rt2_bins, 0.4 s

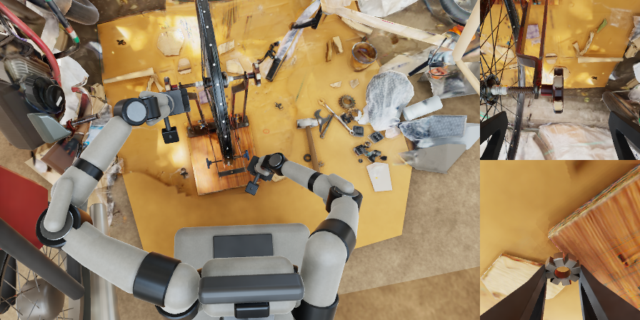R 416 -85 38, 5 -4 -100, 47 88 -1, 27. L 523 223 446, 52 8 -85, -17 99 -1, 89. Camera 23 24 1359, 32 -2 -95, -2 -100 1

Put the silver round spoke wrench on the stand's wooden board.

0 127 138 124 127 129 149 208 128 128 128 128 128 128 0
